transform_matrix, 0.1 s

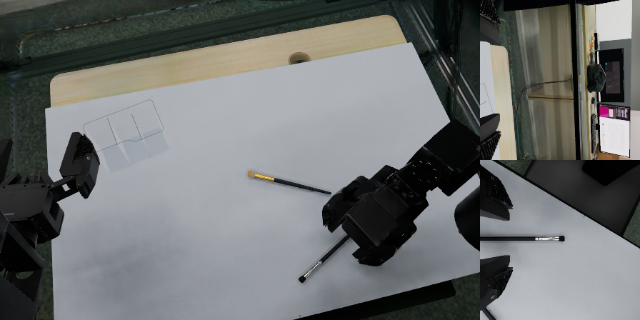R 277 -169 52, -15 30 -94, 88 47 1, 46. L 485 241 219, 95 -11 -28, -11 -99 -1, 82. Camera 169 34 718, 40 -9 -91, -22 -98 0
right matrix: -0.443 0.884 -0.146 0.277 0.831 0.466 0.303 -0.169 0.336 0.013 -0.942 0.052; gripper: 0.046
left matrix: 0.278 -0.113 0.954 0.485 -0.038 -0.994 -0.106 0.241 0.960 -0.006 -0.281 0.219; gripper: 0.082

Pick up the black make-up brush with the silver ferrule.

right matrix: -0.442 0.884 -0.153 0.275 0.830 0.468 0.303 -0.161 0.340 0.007 -0.940 0.024; gripper: 0.042
